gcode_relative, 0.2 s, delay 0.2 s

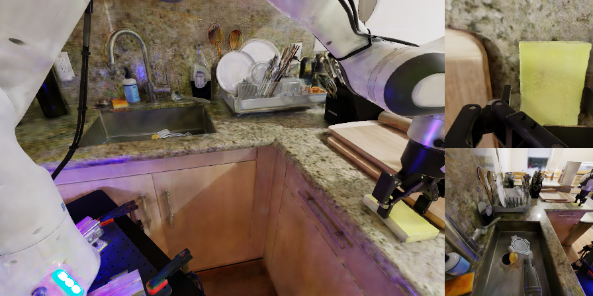R 521 -456 17, -1 -1 -100, -75 66 0, 82. Camera 28 -403 366, 65 58 -49, 67 -75 -1

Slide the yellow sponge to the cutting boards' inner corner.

G91 G1 X0.0 Y-0.5 Z-0.2 A0.0 B0.0 C0.0 S81.5
